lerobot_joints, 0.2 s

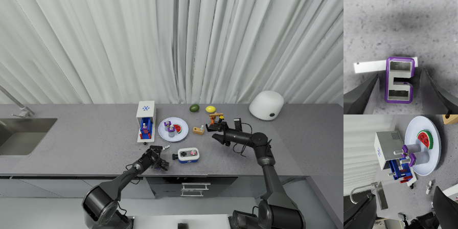R joints -12 78 -71 64 62 13, 356 -184 236, 58 70 -43, -30 -31 -90, 60. L joints -34 88 -59 7 50 -29, 274 124 16, 23 -4 -97, -19 -98 -1, 46. Camera -64 31 822, 69 0 -73, -2 -100 -2
{"right_j1.pos": -11.6, "right_j2.pos": 77.9, "right_j3.pos": -70.7, "right_j4.pos": 64.2, "right_j5.pos": 62.5, "right_j6.pos": 12.8, "right_grip.pos": 61, "left_j1.pos": -34.3, "left_j2.pos": 88.4, "left_j3.pos": -59.3, "left_j4.pos": 6.9, "left_j5.pos": 50.3, "left_j6.pos": -29.5, "left_grip.pos": 46}

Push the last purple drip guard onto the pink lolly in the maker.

{"right_j1.pos": -11.6, "right_j2.pos": 77.9, "right_j3.pos": -70.7, "right_j4.pos": 64.2, "right_j5.pos": 62.5, "right_j6.pos": 12.8, "right_grip.pos": 61, "left_j1.pos": -34.0, "left_j2.pos": 88.3, "left_j3.pos": -59.2, "left_j4.pos": 7.0, "left_j5.pos": 49.3, "left_j6.pos": -29.6, "left_grip.pos": 46}
